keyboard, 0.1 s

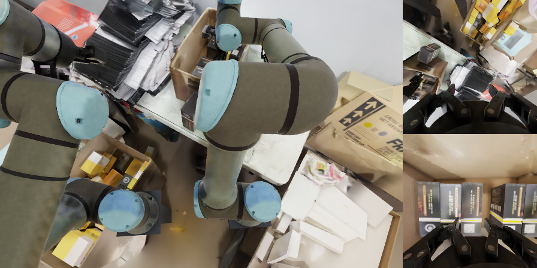R 100 743 639, 1 100 0, 41 0 91, 68. L -304 461 398, -3 88 47, -100 -1 -5, 87. Camera 871, 2 92 38, 100 -2 0

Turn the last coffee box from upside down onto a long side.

R> a7 r27 s13 q5 z20
